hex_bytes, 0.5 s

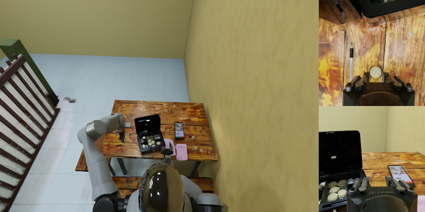R 89 1130 615, 4 30 95, 100 0 -4, 39. L -280 1238 688, 1 100 0, 3 0 -100, 29. Camera 1252, 2 75 66, 100 -3 0

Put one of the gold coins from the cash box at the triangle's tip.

8008008008008008009C68028008058017EB7EC906
